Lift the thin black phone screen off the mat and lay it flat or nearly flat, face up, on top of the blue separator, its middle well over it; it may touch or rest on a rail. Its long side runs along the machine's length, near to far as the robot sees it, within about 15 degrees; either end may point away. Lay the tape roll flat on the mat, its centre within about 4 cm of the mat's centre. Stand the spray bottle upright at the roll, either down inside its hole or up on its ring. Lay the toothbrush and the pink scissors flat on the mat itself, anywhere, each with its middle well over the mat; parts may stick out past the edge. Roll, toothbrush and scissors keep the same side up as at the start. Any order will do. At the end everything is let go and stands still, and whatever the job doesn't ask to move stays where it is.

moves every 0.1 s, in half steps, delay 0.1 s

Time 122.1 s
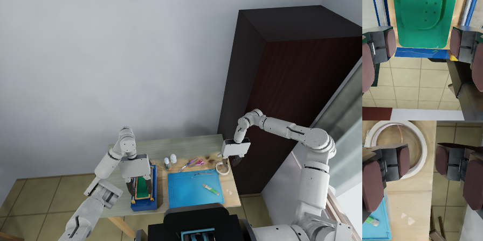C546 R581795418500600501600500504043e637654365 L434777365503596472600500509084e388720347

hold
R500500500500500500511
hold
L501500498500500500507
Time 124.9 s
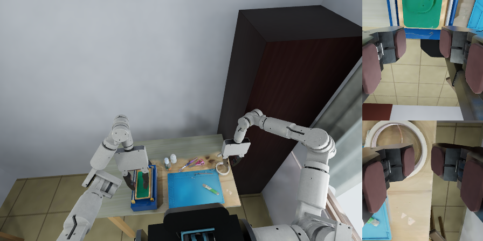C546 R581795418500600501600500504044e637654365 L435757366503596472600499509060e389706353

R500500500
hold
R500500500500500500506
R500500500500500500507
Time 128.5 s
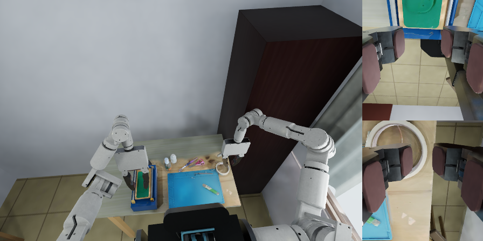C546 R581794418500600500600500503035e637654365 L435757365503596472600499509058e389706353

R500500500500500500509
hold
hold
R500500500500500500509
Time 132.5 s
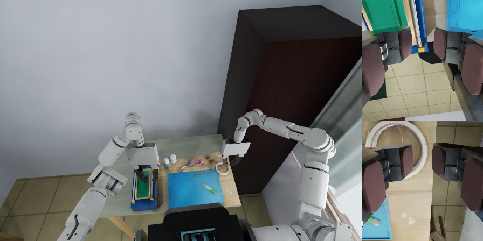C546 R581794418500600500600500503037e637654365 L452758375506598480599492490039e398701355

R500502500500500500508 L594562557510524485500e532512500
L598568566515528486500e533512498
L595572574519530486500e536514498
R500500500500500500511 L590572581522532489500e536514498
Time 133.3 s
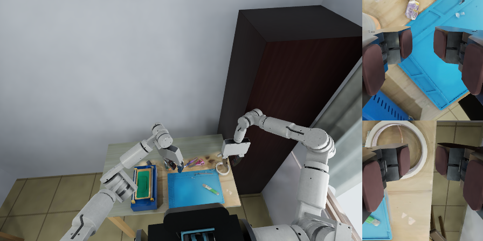C546 R581794418500600500600500503044e637654365 L490786408519598502581486442040e412706354

L544542566523530501500e528508495
R500500500500500500507 L536532554519524501500e522506496
R500500500500500500507 L526522537513518502500e515504496
L515514520509512501500e511502498
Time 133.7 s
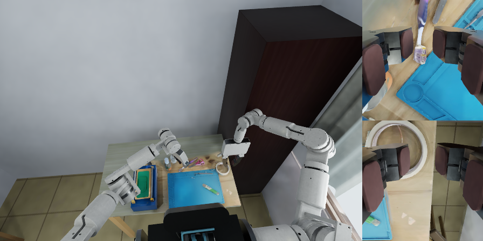C546 R581794418500600500600500503041e637654365 L499794422520597515567497426038e417708354

L507506507e503502499
R500500500500500500512
hold
hold
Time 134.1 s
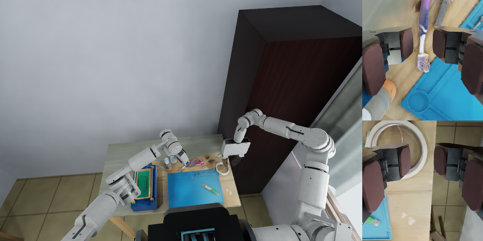C546 R581794418500600500600500503037e637654365 L500795424520596517564500423037e418709353

R500500500500500500510
hold
hold
R500500500500500500506
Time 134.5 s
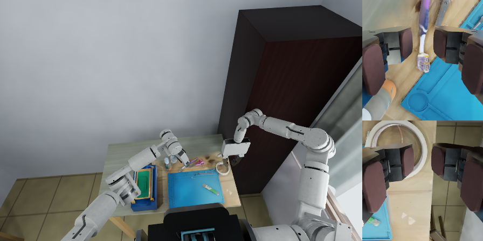C546 R581794418500600500600500503037e637654365 L500795424520596517564500423037e418709353

R500500500500500500507
hold
hold
R500500500500500500510
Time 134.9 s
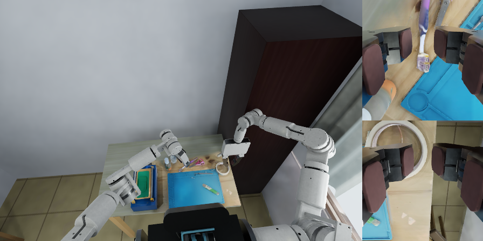C546 R581794418500600500600500503040e637654365 L500795424520596517564500423038e418709353

hold
hold
R500500500500500500510
hold
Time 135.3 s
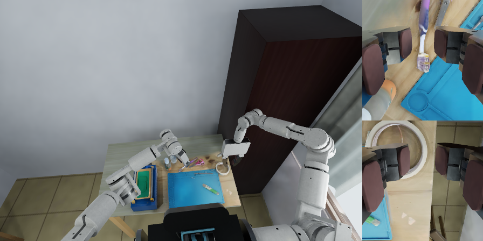C546 R581794418500600500600500503044e637654365 L500795424520596517564500423040e418709353

hold
R501500498500500500507
R500500500500500500507
hold
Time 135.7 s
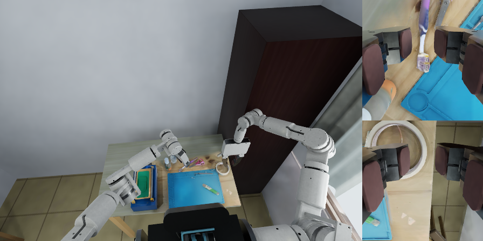C546 R581795418500600500600500503042e637654365 L500795424520596517564500423040e418709353

hold
R501500498500500500510
hold
hold
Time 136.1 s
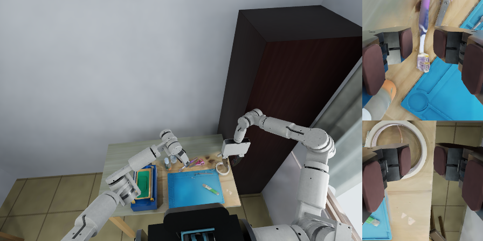C546 R581795418500600500600500503037e637654365 L500795424520596517564500423039e418709353

R498500499500500500511
hold
hold
R500500500500500500507
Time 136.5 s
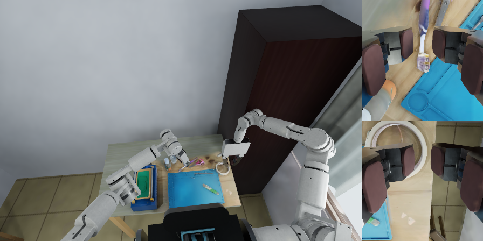C546 R581795418500600500600500503038e637654365 L500795424520596517564500423037e418709353

hold
hold
R500500500500500500506
R500500500500500500508
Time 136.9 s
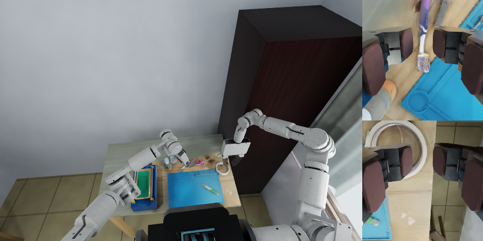C546 R581795418500600500600500503042e637654365 L500795424520596517564500423037e418709353

hold
hold
R500500500500500500509
hold
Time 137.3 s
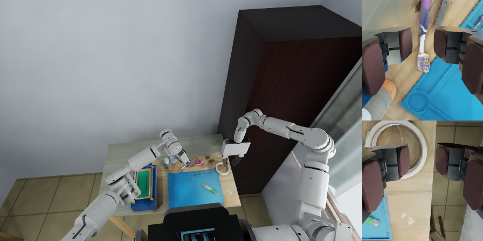C546 R581795418500600500600500503040e637654365 L500795424520596517564500423036e418709353

hold
R500500500500500500510
hold
hold
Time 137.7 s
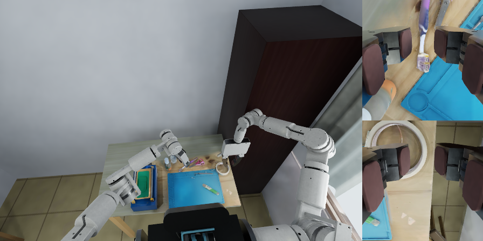C546 R581795418500600500600500503038e637654365 L500795424520596517564500423039e418709353

R500500500500500500507
hold
hold
hold
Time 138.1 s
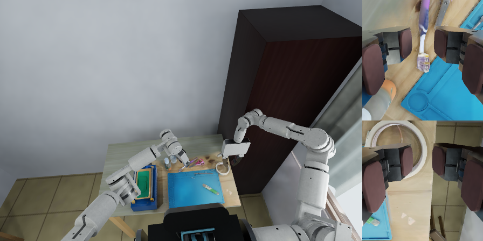C546 R581795418500600500600500503036e637654365 L500795424520596517564500423040e416709353

R500500500500500500510 L486500488e487508498
L459500467500506500500e455530496
L455500462500508500500e450534492
R500500500500500500511 L475502480e475516495
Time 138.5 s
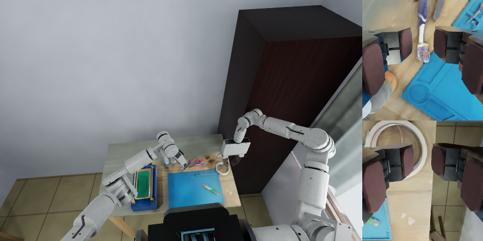C546 R581795418500600500600500503040e637654365 L496795420521596516562500421040e412712353

L495500497
hold
R500500500500500500507
hold
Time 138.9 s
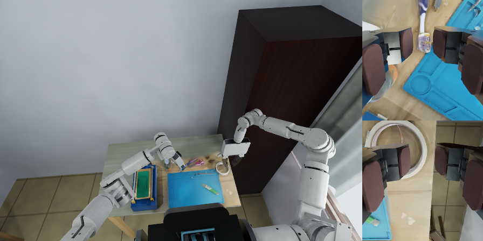C546 R581795418500600500600500503044e637654365 L493795418520597516561500421039e409714352

hold
R500500500500500500506
R500500500500500500508
hold
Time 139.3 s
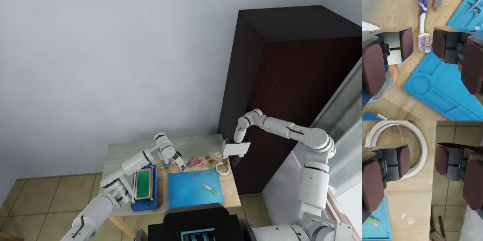C546 R581795418500600500600500503041e637654365 L493795418520597516561500421037e409714352

hold
R502500501500500500509
hold
hold
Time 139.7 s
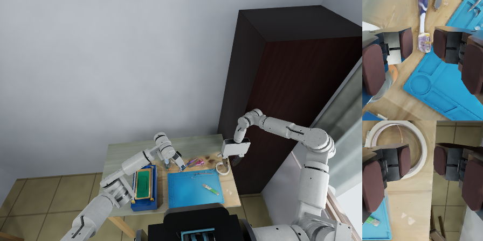C546 R581795418500600500600500503037e637654365 L493795418520597516561500421037e409714352

R500500500500500500510
hold
hold
R500500500500500500507
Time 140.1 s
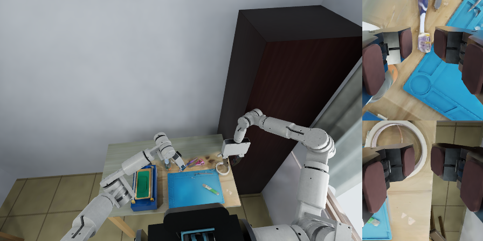C546 R581795418500600500600500503037e637654365 L493795418520597516561500421038e409714352

R500500500500500500506
hold
R500500500500500500505
R500500500500500500510
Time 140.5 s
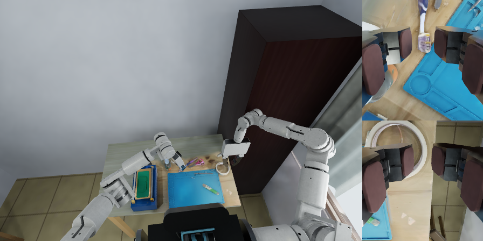C546 R581795418500600500600500503040e637654365 L493795418520597516561500421040e409714352

hold
hold
R500500500500500500511
hold
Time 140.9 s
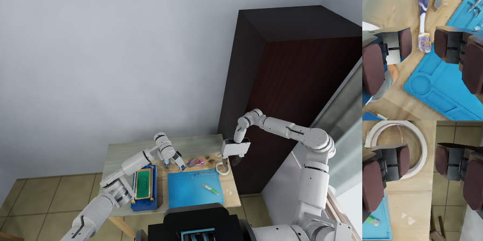C546 R581795418500600500600500503044e637654365 L493795418520597516561500421040e409714352

hold
R500500500500500500508
R500500500500500500506
hold
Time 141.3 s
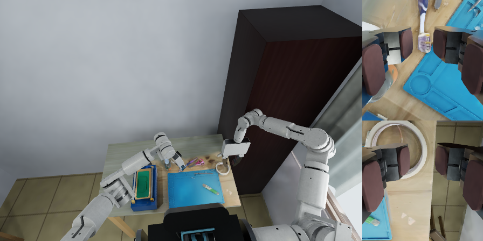C546 R581795418500600500600500503040e637654365 L493795418520597516561500421039e409714352

R500500500500500500505
R499500502500500500507
hold
hold
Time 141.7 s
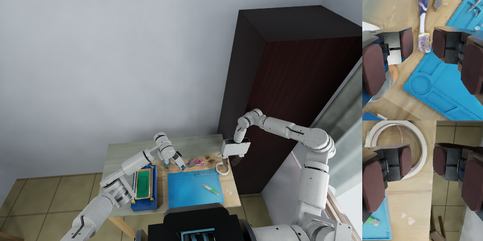C546 R581795418500600500600500503031e637654365 L493795418520597516561500421040e409714352

R500500500500500500512
hold
hold
R500500500500500500509
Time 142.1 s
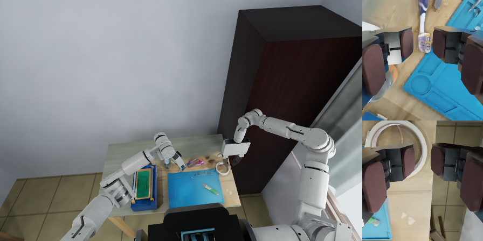C546 R581795418500600500600500503038e637654365 L493795418520597516561500421037e409714352

hold
hold
R500500500500500500507
R500498500500500500507
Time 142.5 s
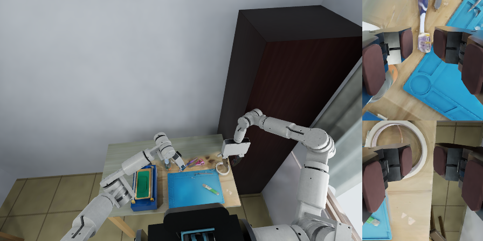C546 R581795418500600500600500503042e637654365 L493795418520597516561500421037e409714352

hold
R500500500500500500505
R500500500500500500507 L507524504e512510496
L518568512500496500500e529532486
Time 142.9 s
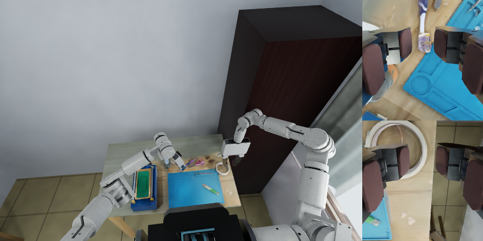C546 R581795418500600500600500503043e637654365 L494796418521596516561500421039e410715352

L522576507e533536484
R500500500500500500512 L511542498e520518492
L504510498
hold
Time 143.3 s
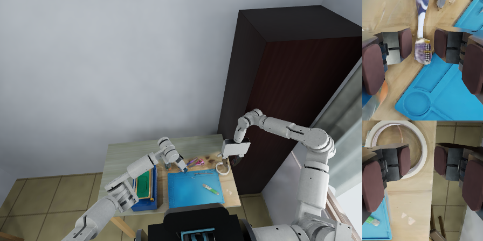C546 R581795418500600500600500503037e637654365 L496807419520597516563500422040e414720350

R500500500500500500507
hold
hold
R500500500500500500505
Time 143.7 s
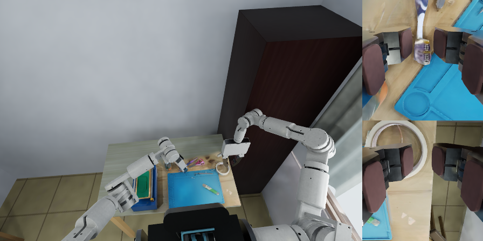C546 R581795418500600500600500503036e637654365 L496807419520597516563500422040e414720350

R500500500500500500509
hold
hold
R500500500500500500511
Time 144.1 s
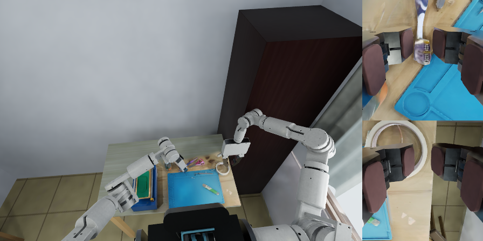C546 R581795418500600500600500503039e637654365 L496807419520597516563500422038e414720350

hold
hold
R500500500500500500508
hold
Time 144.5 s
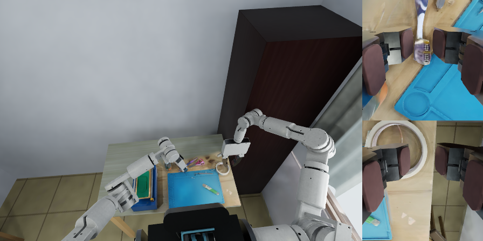C546 R581795418500600500600500503044e637654365 L497807419520597516563500422037e414720350

hold
R500500500500500500506
R500500500500500500507
hold
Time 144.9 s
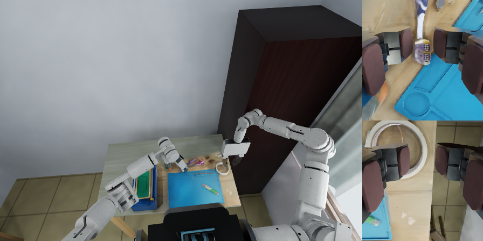C546 R581795418500600500600500503042e637654365 L497807419520597516563500422037e414720350

hold
R500500500500500500511
hold
hold
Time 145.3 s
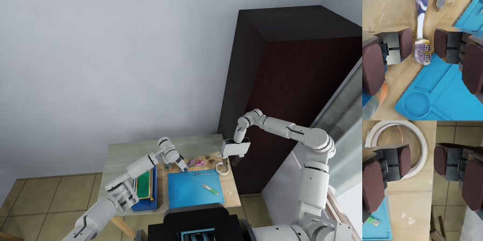C546 R581795418500600500600500503037e637654365 L497807419520597516563500422038e414720350

R500500500500500500511
hold
hold
R500500500500500500508 L499500502500500500492
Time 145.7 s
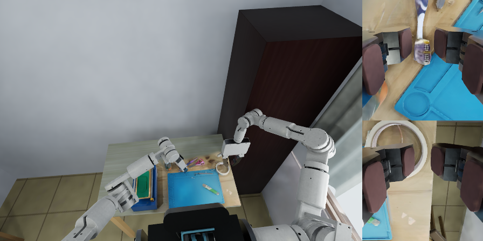C546 R581795418500600500600500503044e637654365 L497807419520597516563500422038e414720350

L497500501500500500494
L507500507500500500506
R500500500500500500506 L517502514e537496496
R500500500500500500507 L520500516e541496496
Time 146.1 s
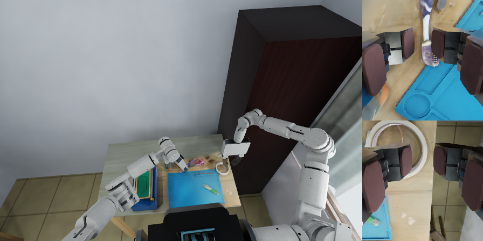C546 R581795418500600500600500503042e637654365 L497807421520597517563500422031e415719350

L520500509
L515498510500500500505
R500500500500500500512 L514498512
L514500512
